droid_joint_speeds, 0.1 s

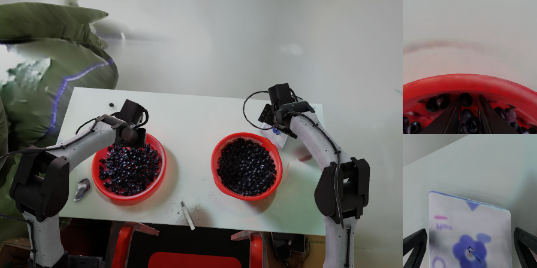R joints 17 137 116 -50 17 40, 532 -280 57, 38 -19 -90, -45 -90 0, 98. L joints -20 124 87 -38 -6 -20, 439 248 17, 27 1 -96, 2 -100 0, 22. Camera 58 -12 909, 43 2 -90, 7 -100 1

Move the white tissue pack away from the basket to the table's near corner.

[0.00, -0.01, 0.00, -0.01, 0.00, 0.00, 0.00, 0.00, 0.02, 0.03, -0.04, 0.00, 0.01, 0.97]
